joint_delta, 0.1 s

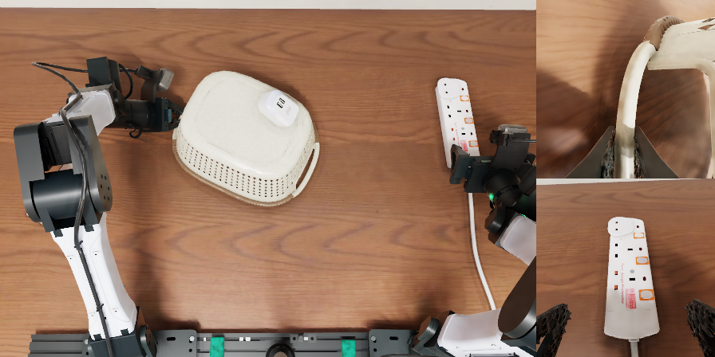R joints -31 94 30 27 -28 -18, 371 -387 86, 85 1 -53, 1 -100 0, 92. L joints 9 134 87 -30 52 15, 471 203 22, 27 -75 -61, -31 -66 68, 12. Camera 36 37 893, 32 -1 -95, 0 -100 1

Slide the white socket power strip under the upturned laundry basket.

R498502495498505500501 L500500500500500500488
